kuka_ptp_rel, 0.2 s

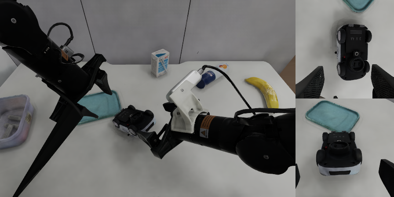R joints 51 87 -20 7 -30 -7, 224 -41 134, 54 64 -55, 77 -64 0, 99. L joints -33 85 -55 -14 45 -84, 256 96 167, 16 -34 -93, 84 -45 31, 60. Camera 3 -15 465, 66 -2 -75, -2 -100 1

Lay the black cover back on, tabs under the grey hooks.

R: PTP_REL {A1 0.13, A2 -0.03, A3 0.00, A4 0.27, A5 0.09, A6 -0.18}
R: GRIP(99.5)
L: GRIP(60.4)
